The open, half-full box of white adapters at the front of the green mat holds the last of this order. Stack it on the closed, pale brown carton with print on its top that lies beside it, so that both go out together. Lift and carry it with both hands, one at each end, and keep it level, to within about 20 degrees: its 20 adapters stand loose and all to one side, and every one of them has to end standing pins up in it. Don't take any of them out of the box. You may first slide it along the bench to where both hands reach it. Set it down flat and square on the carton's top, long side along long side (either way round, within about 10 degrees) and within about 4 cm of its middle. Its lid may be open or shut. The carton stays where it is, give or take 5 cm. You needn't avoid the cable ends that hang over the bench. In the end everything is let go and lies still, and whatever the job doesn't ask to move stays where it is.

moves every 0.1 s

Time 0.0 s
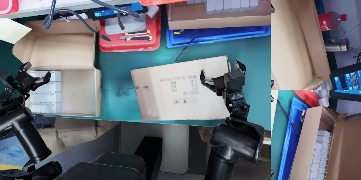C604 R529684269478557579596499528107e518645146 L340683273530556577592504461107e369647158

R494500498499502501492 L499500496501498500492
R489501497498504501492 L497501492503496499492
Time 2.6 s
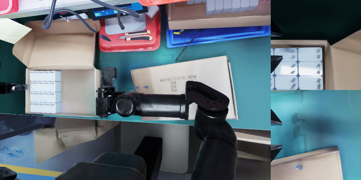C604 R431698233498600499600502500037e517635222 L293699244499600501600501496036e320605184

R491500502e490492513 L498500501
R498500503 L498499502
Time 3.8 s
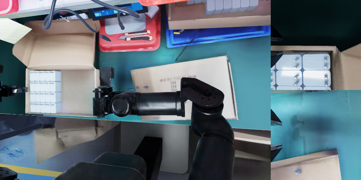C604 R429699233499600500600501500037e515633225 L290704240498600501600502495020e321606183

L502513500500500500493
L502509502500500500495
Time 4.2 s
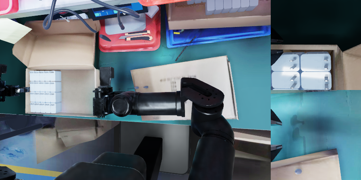C604 R429699233499600500600501500037e515633225 L290708240499600500600501495013e322609184

L501503500500500500487
L501502500500500500487
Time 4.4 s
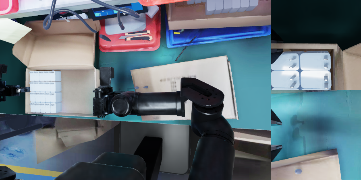C604 R429699233499600500600501500037e515633225 L291708240499600500600501495010e322609184

L499501500500500501491
L499501500500500501491
L499501500500500501491
hold
R500500501 L504499500
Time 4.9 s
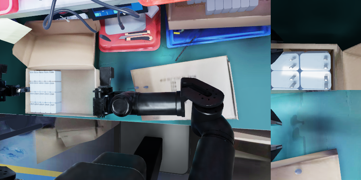C604 R429699233499600500600501500037e515633225 L291708240499600500600501495010e322609185

L509497499
R500499502e500489512 L519497497
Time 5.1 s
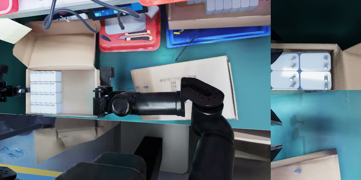C604 R429699233499600500600501500037e515633226 L292708239497600499600503496010e322609183

R499499503e500485517 L528498498
R501498507 L534499499
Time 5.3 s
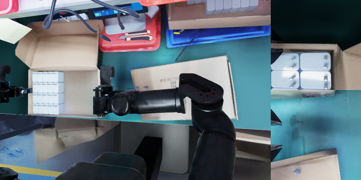C604 R429699234499600500600501500037e515630229 L297707239496600499600504496010e322610181

R500498507 L537500499501501497491
R500499506e498487513 L539500498501501497491
